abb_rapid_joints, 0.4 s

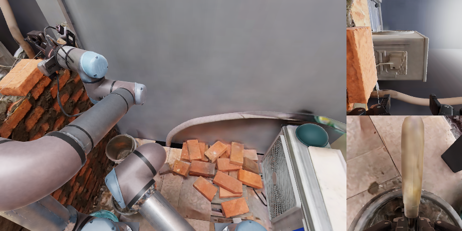R joints 139 -16 89 -150 -91 -6, 274 271 228, -12 -17 -98, -82 57 0, 11. L joints 78 -84 105 -195 -13 84, 559 521 1140, 44 90 -3, 1 3 100, 65. Camera -57 -14 1493, 63 3 -78, 1 -100 -3
T_ROB_R: MoveAbsJ [138.8,-16.0,88.9,-150.4,-91.1,-5.5], vmax, fine, tool0;
T_ROB_R: g_MoveTo 10.7;
T_ROB_L: MoveAbsJ [77.8,-83.6,104.5,-195.0,-13.3,84.3], vmax, fine, tool0;
T_ROB_L: g_MoveTo 64.6;

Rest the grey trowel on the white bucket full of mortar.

T_ROB_R: MoveAbsJ [138.9,-12.2,86.5,-152.0,-91.1,-5.5], vmax, fine, tool0;
T_ROB_R: g_MoveTo 0.5;
T_ROB_L: g_MoveTo 64.5;
